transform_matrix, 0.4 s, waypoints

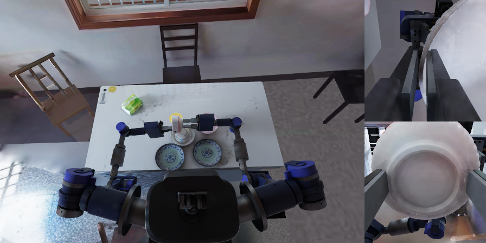R 477 8 243, 0 100 -1, 0 -1 -100, 59. L 478 77 188, 0 -99 13, 0 13 99, 6. Camera -159 18 1399, 49 0 -87, -3 -100 -2
right matrix: 1.000 -0.005 -0.001 0.477 0.001 -0.007 1.000 0.008 -0.005 -1.000 -0.007 0.243; gripper: 0.059
left matrix: 1.000 0.004 -0.002 0.478 -0.002 0.132 -0.991 0.077 -0.004 0.991 0.132 0.188; gripper: 0.006

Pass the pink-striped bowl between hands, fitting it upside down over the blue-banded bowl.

right matrix: 1.000 -0.005 -0.001 0.477 0.001 -0.007 1.000 0.009 -0.005 -1.000 -0.007 0.242; gripper: 0.053
left matrix: 1.000 0.005 -0.002 0.477 -0.002 0.132 -0.991 0.077 -0.004 0.991 0.132 0.189; gripper: 0.028
